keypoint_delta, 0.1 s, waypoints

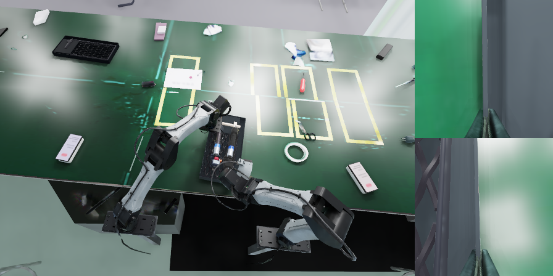R 161 930 353, 8 78 63, 98 4 -18, 3. L 37 929 609, 2 94 34, 98 4 -19, 3. Camera 973, 2 86 51, 100 -3 0

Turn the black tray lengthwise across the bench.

R488494490547487507536485501 L526469505528490510538492516
